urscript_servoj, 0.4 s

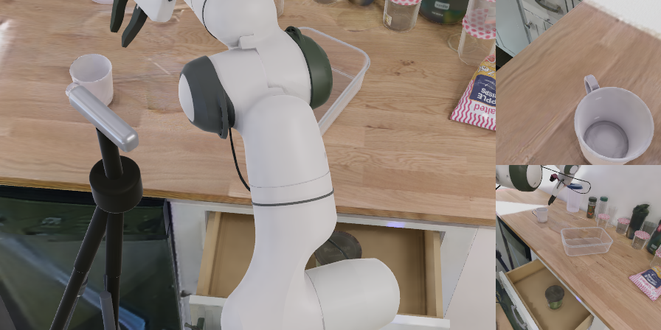R joints 21 40 3 -62 26 93 -62, 609 380 151, -30 38 -87, 79 61 -1, 41. Camera -571 47 1235, 63 5 -78, 7 -100 0
servoj([0.3655, 0.6930, 0.0527, -1.0739, 0.4467, 1.6311, -1.0814])
rq_move(129)

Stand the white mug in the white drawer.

servoj([0.3916, 0.5958, 0.0707, -1.3040, 0.4533, 1.7690, -1.1013])
rq_move(131)
